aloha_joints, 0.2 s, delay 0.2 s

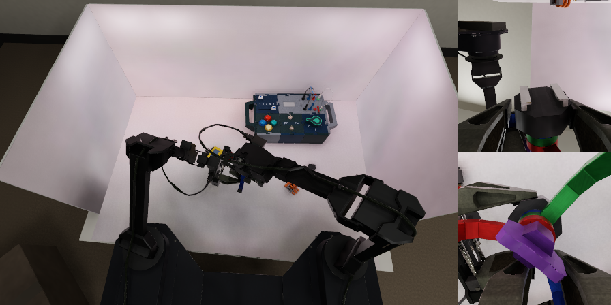R joints 50 12 16 -1 62 82, 234 4 166, -1 -1 -100, -48 -88 1, 18. L joints -17 39 31 88 -88 159, 267 1 139, -27 -96 -1, 96 -27 -3, 54. Camera -13 37 922, 42 2 -91, 4 -100 -1
[-0.294, 0.688, 0.537, 1.544, -1.544, 2.774, 0.79, 0.873, 0.214, 0.283, -0.018, 1.086, 1.427, 0.26]

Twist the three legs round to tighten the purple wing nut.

[-0.302, 0.683, 0.537, 1.547, -1.546, 2.788, 0.58, 0.875, 0.223, 0.267, -0.010, 1.086, 1.478, 0.00]
